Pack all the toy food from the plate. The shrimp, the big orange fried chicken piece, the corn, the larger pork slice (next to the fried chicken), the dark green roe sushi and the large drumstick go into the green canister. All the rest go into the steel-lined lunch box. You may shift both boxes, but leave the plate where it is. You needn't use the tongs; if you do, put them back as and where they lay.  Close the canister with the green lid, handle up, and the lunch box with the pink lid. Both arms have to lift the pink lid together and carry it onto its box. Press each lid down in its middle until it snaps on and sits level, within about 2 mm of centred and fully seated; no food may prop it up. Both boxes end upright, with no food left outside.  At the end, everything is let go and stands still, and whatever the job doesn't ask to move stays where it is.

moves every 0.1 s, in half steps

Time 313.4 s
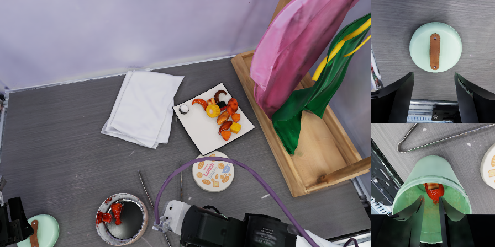C565 R516658250461591512530500596022 L396669252492596528597500526057

R509362496
R522378492496500489500
R530416535504524491540
R531444578511548496540
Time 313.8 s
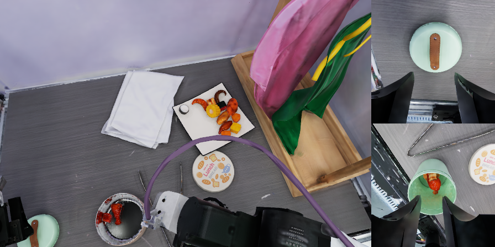C565 R512637252457589514530500595032 L396669252492596528597500526057

R539470629518576500531
R537474665522594502500
R531474678525602507500
R524472683530602512500
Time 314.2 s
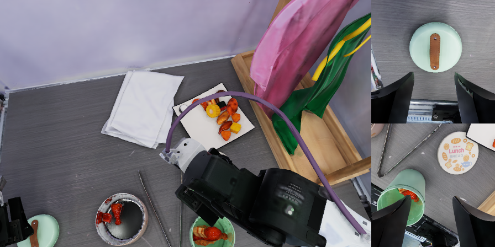C565 R518636275471588538568491573063 L396669252492596528597500526057

R518480679533602517500
R516486679535604519500
R517502677537606520500
R519512675537606520500
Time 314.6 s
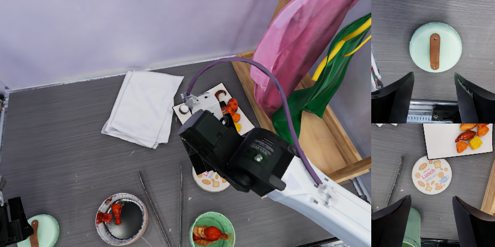C565 R521640299492582557594487532063 L396669252492596528597500526057

R523530666537606518500
R526540659540606516500
R530550649538606512500
R536558640537606510500
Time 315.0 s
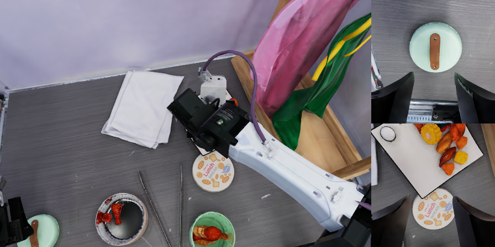C565 R522652321519575564598489483063 L396669252492596528597500526057

R546562632534606503500
R560566616527604495500
R547562610525586497500
R533558605523568499500
